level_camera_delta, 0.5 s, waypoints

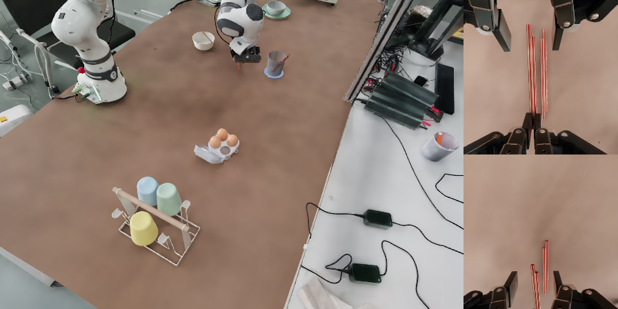R 106 814 1161, -4 90 43, -100 0 -7, 48. L 100 814 1258, -1 100 1, -100 -1 -7, 8. Camera 871, 5 82 58, 100 -6 0

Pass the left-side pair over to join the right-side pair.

R500500500500500500460 L500500500500500500499
